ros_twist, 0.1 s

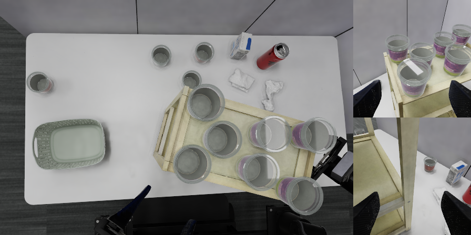R 286 -210 302, 64 65 -41, 72 -70 1, 72. L 197 161 536, 72 -58 -38, -62 -78 3, 79. Camera 307 189 935, 8 -11 -99, -2 -99 11

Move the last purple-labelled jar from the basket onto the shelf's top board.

right_twist: {linear: {x: 0.000, y: 0.000, z: 0.000}, angular: {x: 0.00, y: 0.00, z: 0.00}}
right_gripper: {position: 0.072}
left_twist: {linear: {x: -0.004, y: 0.000, z: 0.000}, angular: {x: 0.00, y: 0.00, z: 0.00}}
left_gripper: {position: 0.079}
